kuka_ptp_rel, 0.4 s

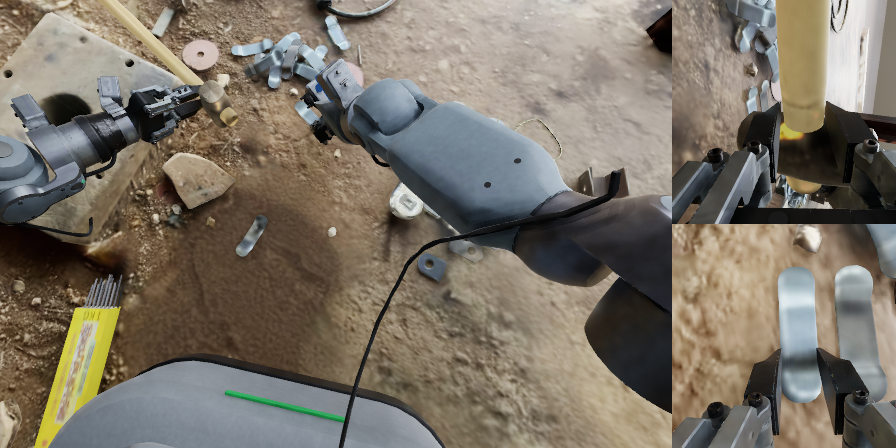R joints -21 82 -54 45 45 -23 -9, 523 77 11, 30 43 -85, 82 -58 0, 24. L joints 66 -39 7 -77 -123 16 20, 466 254 151, 74 -54 -40, 31 -26 92, 29. Camera 198 -32 708, 18 4 -98, 21 -98 0

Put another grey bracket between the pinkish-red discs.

R: PTP_REL {A1 0.08, A2 -0.01, A3 -0.25, A4 0.00, A5 0.30, A6 0.06, A7 0.08}
R: GRIP(36.2)
L: PTP_REL {A1 0.04, A2 0.06, A3 -0.04, A4 -0.04, A5 -0.03, A6 0.03, A7 0.03}
L: GRIP(0.0)
